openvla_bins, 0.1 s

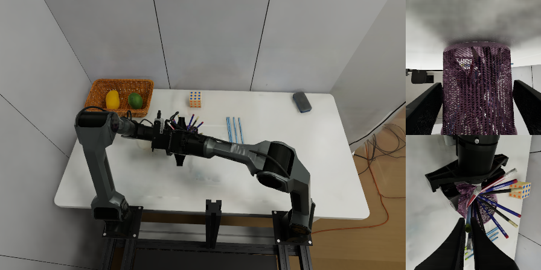R -82 23 879, -9 1 100, 5 -100 2, 6. L -78 20 1009, 87 16 46, -13 -83 55, 84. Camera 916, -1 -53 -85

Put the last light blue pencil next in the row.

130 121 117 129 125 132 6 128 128 128 128 128 128 199
